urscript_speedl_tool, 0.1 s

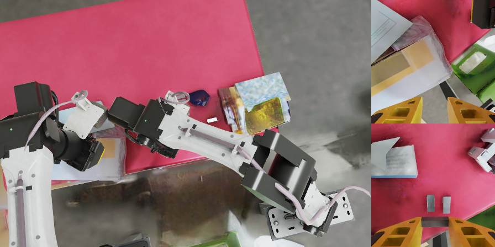R -57 913 135, 0 100 0, 90 0 -44, 24. L -206 804 104, 25 97 5, 87 -20 -45, 21. Camera 959, 0 98 19, 100 0 0

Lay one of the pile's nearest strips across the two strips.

speedl(in_tool([0.002, 0.005, 0.031, 0.00, 0.00, 0.00]), a=5) # right
rq_move(207) # right
speedl(in_tool([0.000, 0.000, 0.000, 0.00, 0.00, 0.00]), a=5) # left
rq_move(195) # left
